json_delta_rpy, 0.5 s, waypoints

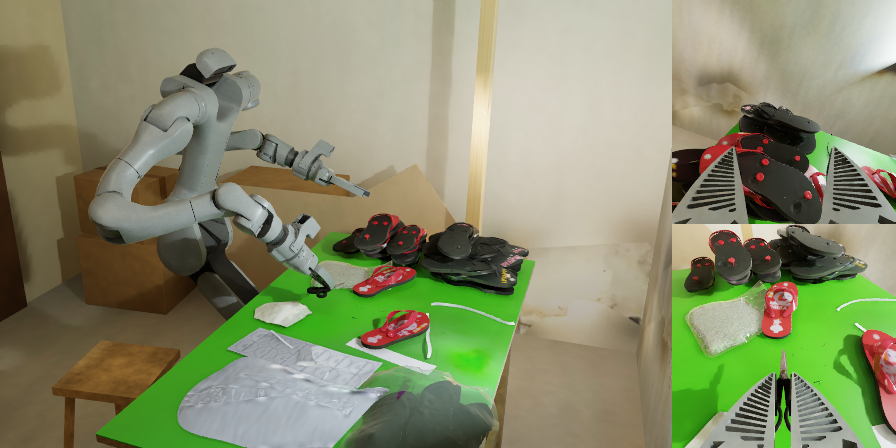R 381 -127 89, 32 59 -74, 89 -45 3, 17. L 355 264 222, 93 1 -36, 13 -94 31, 119. Camera 965 -1667 859, -32 88 -34, 94 34 0

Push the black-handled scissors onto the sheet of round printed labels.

{"right": {"position": {"x": -20.8, "y": -127.8, "z": -14.3}, "rotation": {"roll": 0.6, "pitch": 2.1, "yaw": -30.7}, "grip": 0.00}}
